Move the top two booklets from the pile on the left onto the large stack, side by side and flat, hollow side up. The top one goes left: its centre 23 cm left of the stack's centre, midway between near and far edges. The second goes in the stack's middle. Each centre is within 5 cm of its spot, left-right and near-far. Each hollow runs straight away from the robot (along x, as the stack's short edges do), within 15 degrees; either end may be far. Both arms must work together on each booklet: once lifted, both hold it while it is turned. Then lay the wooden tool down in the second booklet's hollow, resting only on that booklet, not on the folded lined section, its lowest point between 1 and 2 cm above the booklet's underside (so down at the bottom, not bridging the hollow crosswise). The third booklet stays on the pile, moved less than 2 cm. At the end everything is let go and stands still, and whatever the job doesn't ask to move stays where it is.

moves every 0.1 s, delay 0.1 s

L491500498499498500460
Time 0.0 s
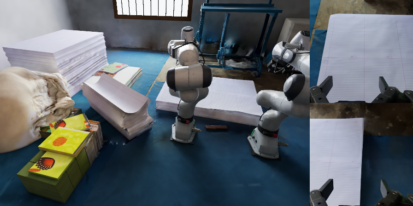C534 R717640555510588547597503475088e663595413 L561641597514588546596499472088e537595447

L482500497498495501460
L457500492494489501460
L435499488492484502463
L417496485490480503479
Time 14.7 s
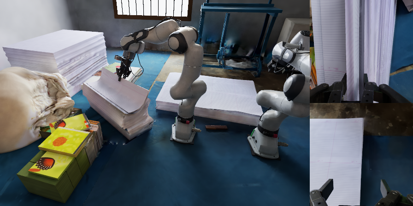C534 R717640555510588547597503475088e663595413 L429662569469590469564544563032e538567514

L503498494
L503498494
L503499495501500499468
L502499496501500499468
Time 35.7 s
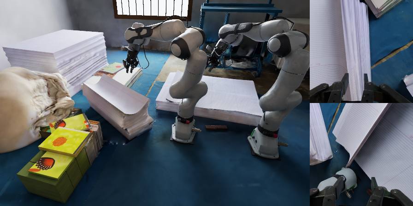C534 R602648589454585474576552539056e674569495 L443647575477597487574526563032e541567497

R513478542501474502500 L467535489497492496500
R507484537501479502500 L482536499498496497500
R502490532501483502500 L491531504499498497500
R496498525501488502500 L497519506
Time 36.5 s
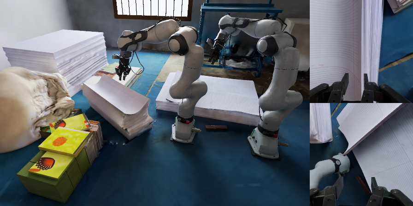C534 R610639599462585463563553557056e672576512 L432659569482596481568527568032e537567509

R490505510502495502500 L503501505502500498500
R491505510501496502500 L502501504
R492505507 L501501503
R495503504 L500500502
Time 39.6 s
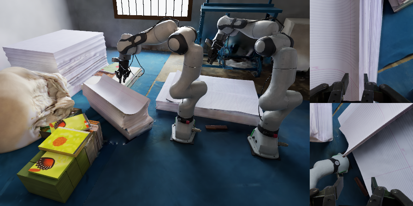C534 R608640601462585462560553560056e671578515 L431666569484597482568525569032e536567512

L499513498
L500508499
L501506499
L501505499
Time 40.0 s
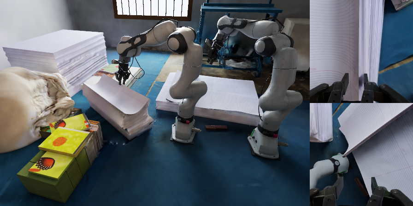C534 R608640601462585462560553560056e671578515 L430669568484597481568525569032e535567514

L501505499
L501505499
L501505500
L502505500
L503503500
L503501501
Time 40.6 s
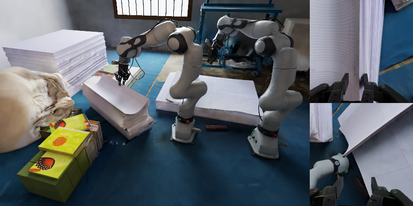C534 R608640601462585462560553560056e671578515 L430670568483597482568525569032e535567514

L503499502
L502498502
L502497501
L502497501
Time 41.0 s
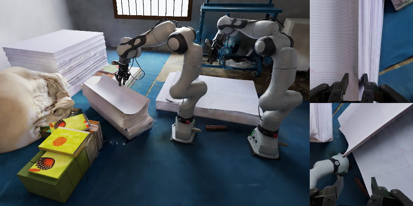C534 R608640601462585462560553560056e671578515 L430671568483597482569525568032e535567514

L502498500
L502498500
L502499499
hold
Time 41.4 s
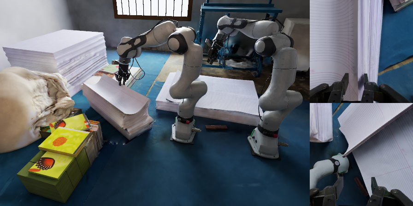C534 R607640601462585462560553560056e671578515 L430670568483597483569524568032e536567513

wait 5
L500500499
L499501499
hold
hold
hold
hold
L499500499500500500468
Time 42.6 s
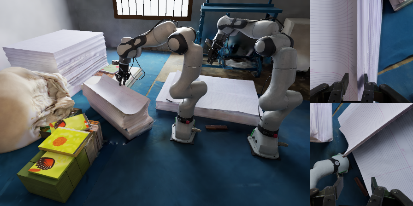C534 R607640601462585462560553560056e671578515 L431670568483597483569524569032e536567513

L499500499500500500468
L499500499500500500469
L500500500500500500486
L499500500500500500493
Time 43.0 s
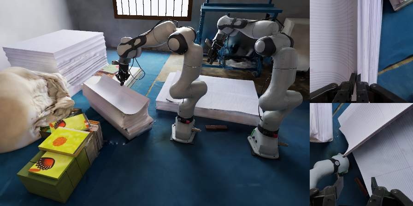C534 R607640601462585462560553560056e671578515 L431670568483597483569524569007e536567513

L499500500500500500493
L499500500500500500494
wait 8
L500497500501500499494
L500494501502500498494
L501486502506500494494
L502479503509500491494
L503470503511500488494
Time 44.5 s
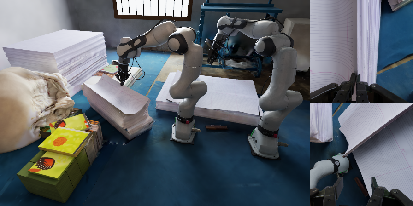C534 R607640601462585462560553560056e671578515 L431670568486598486570520569006e535567512

L503465504512500488494
L501462503512500488494
L499462502513500489494
L498467502510499491494
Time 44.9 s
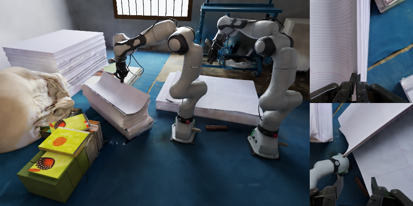C534 R607640601462585462560553560056e671578515 L432663568500600498571502570006e535567511

L497473502508499494494
L497482502504499497494
L497488503
L497491504
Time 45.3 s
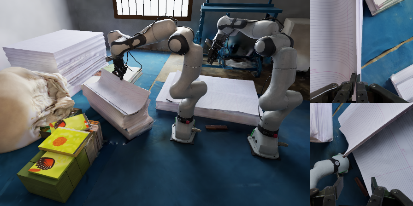C534 R607640601462585462560553560056e671578515 L432657568506600506571492570006e534567510

L497491504
L497491504
L496492503
L496495502
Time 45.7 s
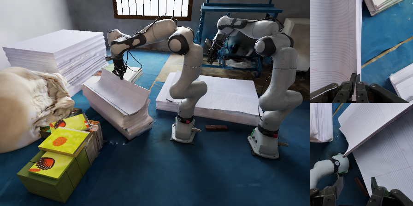C534 R607640601462585462560553560056e671578515 L432656568507600506571491570006e534567511

L497498502
L498500501
L498501501
hold
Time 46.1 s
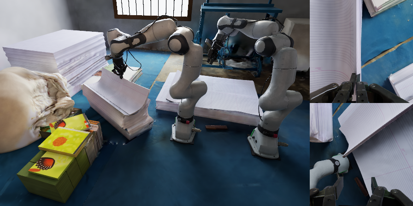C534 R607640601462585462560553560056e671578515 L432655569507600506571491570005e534568511

hold
L499501500500500500527
L499501500500500500527
L500501500500500500527
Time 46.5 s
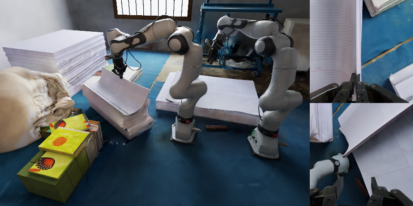C534 R607640601462585462560553560056e671578515 L431655569507600506571491570012e534568512

L501503498500501500514
L503506498
L503506498
L503505498
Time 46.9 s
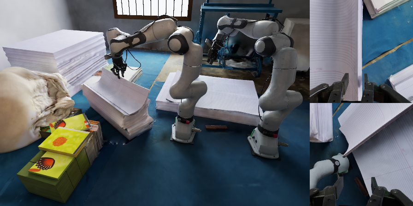C534 R607640601462585462560553560056e671578515 L431654569506600507570491570032e534568512

L503505498
L503503498
L502502499
hold
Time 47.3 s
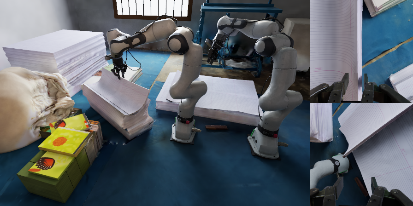C534 R607640601462585462560553560056e671578515 L431655569507600506571491570032e534568512

hold
hold
hold
hold
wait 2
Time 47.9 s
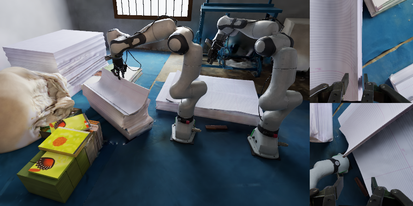C534 R607640601462585462560553560056e671578515 L431656569507600506571491570032e534568512

hold
L501499500
L501499500
hold
hold
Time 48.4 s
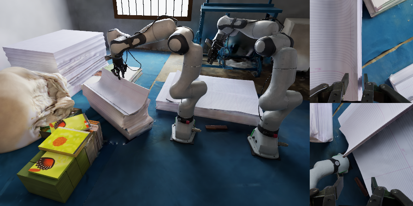C534 R607640601462585462560553560056e671578515 L431655569507600507571491570032e534568512

hold
L500501499497500502500
L499502499495500504500
L499506499491499508500
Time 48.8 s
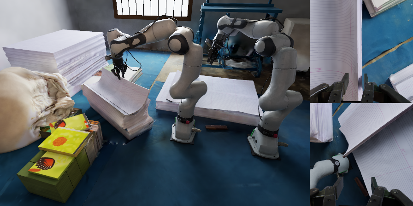C534 R607640601462585462560553560056e671578515 L431655569506600506571492569032e534568511

L500508500487498512500
L501510501485498515500
L502511501484498517500
L502512500484498517500
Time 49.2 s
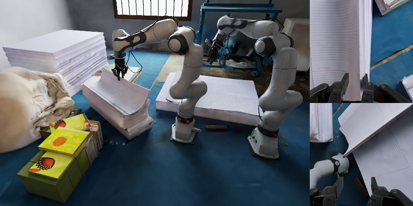C534 R607640601462585462560553560056e671578515 L430658568493599492572510569032e536567511

L502512499485498517500
L501509498488498513500
L500507497491498510500
L499503496495498506500
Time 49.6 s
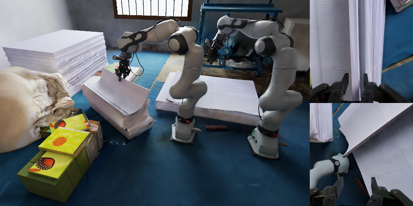C534 R607640601462585462560553560056e671578515 L431662569478595478569531565032e537567510

L497500495497498504500
L497499496499497502500
L498498496499497502500
L498498496499497502500
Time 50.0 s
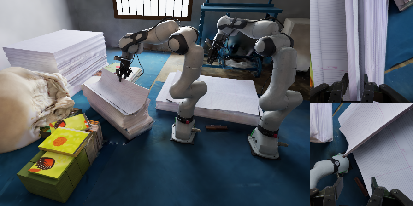C534 R607640601462585462560553560056e671578515 L431662569475594475568535564032e537567511

L498499496499497502500
L499499497499498501468
L500500497499499500468
L500500498499499500470
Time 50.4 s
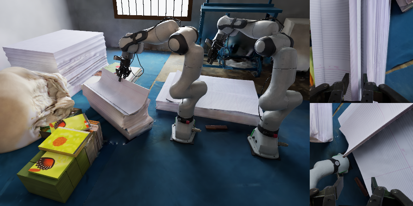C534 R607640601462585462560553560056e671578515 L430662568474593475567536565022e537567510

L500500498499499500486
L499498499500499500492
L499498500500500500493
L499498500500500500493
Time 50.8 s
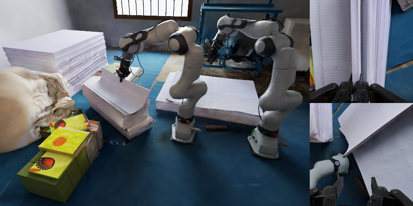C534 R607640601462585462560553560056e671578515 L430662568474593474566537565007e537567510

L499498500
L499498500
L499498500
L499498500
L499498500
L499498500
L499498500
L499498500
L499498500
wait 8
L502494502499500500493
R500501500500501499500 L504490504498500501493
L510478510496500503493
L514468516495500506493
L517459521494500508493
